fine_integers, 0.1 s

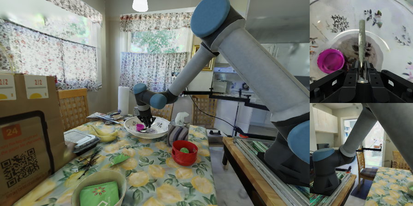R 581 -326 69, -12 -42 -90, -96 26 0, 12. Camera 426 452 395, 15 -97 -21, -98 -16 7
58081,-32624,6863,16725,-21908,3840,1235

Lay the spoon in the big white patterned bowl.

57941,-33141,5434,16729,-21904,3864,32
